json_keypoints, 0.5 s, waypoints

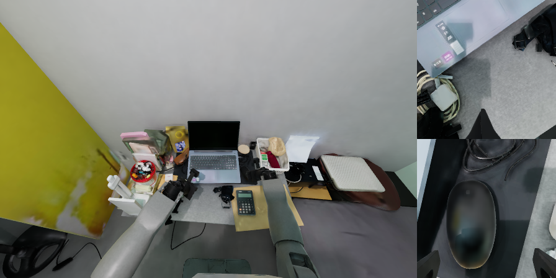R 623 -226 71, 54 17 -82, 27 -96 -2, 82. L 476 157 177, 42 -29 -86, -57 -82 0, 0. Base. Camera 156 58 964, 65 2 -76, 2 -100 0
{"right": {"points": [557.6, -245.8, 169.5, 609.4, -176.8, 71.8, 636.6, -274.6, 69.9]}, "left": {"points": [426.2, 192.1, 280.1, 470.6, 149.2, 176.7, 482.1, 165.6, 176.7]}, "base": [0.0, 0.0, 0.000]}

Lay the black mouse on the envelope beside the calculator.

{"right": {"points": [609.4, -241.5, 164.7, 635.0, -163.0, 65.4, 667.3, -251.6, 49.7]}, "left": {"points": [427.2, 193.4, 280.3, 470.6, 150.2, 176.6, 482.2, 166.5, 176.6]}, "base": [0.0, 0.0, -0.001]}
